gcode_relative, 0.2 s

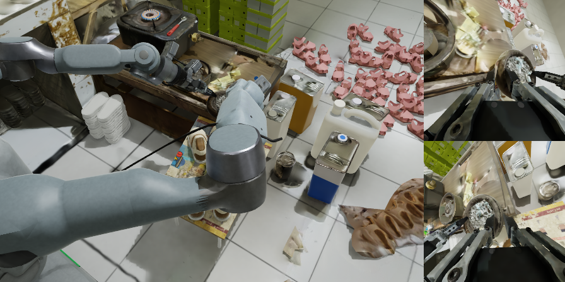R 702 -205 120, 52 33 -79, -12 -89 -45, 21. L 718 -86 120, 56 -47 -69, -16 -87 46, 21. Camera 5 -572 927, 52 35 -78, 56 -83 0

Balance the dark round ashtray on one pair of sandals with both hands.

T1 G91 G1 X-23.7 Y-10.9 Z4.6 A0.4 B-0.4 C-1.1 S0.0
T2 G91 G1 X-22.0 Y-10.9 Z4.9 A0.6 B-0.1 C-1.3 S0.0
